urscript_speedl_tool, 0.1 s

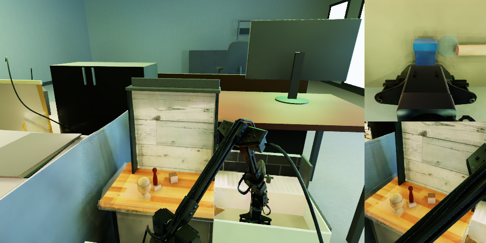R 240 587 556, -1 100 -2, 99 1 -16, 30. Camera 605, 0 34 94, 100 0 0

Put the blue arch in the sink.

speedl(in_tool([0.007, 0.003, -0.003, 0.00, 0.00, 0.00]), a=5)
rq_move(255)
